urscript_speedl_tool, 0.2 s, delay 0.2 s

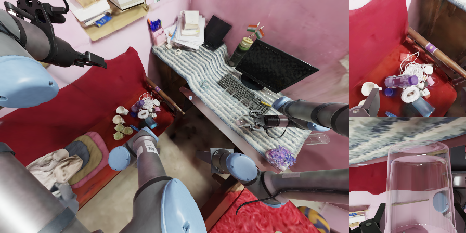R 460 660 178, -95 28 10, -10 1 -99, 73. L -335 312 322, 0 86 50, 100 3 -5, 87. Camera 754, -2 95 30, 100 2 0

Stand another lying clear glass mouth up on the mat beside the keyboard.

speedl(in_tool([0.018, -0.003, 0.004, 0.00, 0.00, 0.00]), a=5) # right
rq_move(160) # right
speedl(in_tool([0.000, 0.000, 0.000, 0.00, 0.00, 0.00]), a=5) # left
rq_move(0) # left
